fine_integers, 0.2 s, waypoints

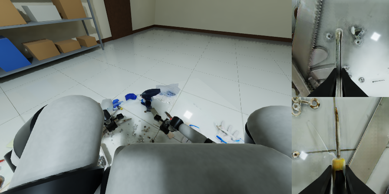R 401 -70 52, 23 22 -95, 80 -60 6, 19. L 395 321 53, 5 -4 -100, -74 -68 -1, 8. Base. Camera 64 60 759, 70 0 -71, 1 -100 0
40127,-7017,5236,-26824,-13622,-4753,1906,39519,32067,5321,28635,-12562,905,758,0,0,0

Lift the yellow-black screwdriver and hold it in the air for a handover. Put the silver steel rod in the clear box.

40441,-6787,6413,-26429,-12923,-4745,0,39617,32091,8018,28616,-12465,891,0,0,0,0
